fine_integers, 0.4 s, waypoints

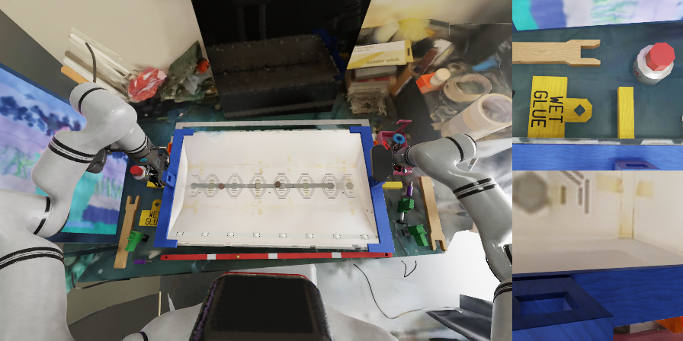R 447 -419 50, 35 -20 -91, 94 4 35, 30. L 357 320 158, 0 15 -99, 100 0 0, 55. Camera 146 -4 750, 35 6 -94, 2 -100 -6
44669,-41858,5001,19327,19365,1507,2998,35662,32030,15846,-21386,-21382,-1612,5547

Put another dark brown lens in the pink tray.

44628,-37135,11465,19930,20127,1115,3580,35652,32053,15850,-21381,-21379,-1618,5574
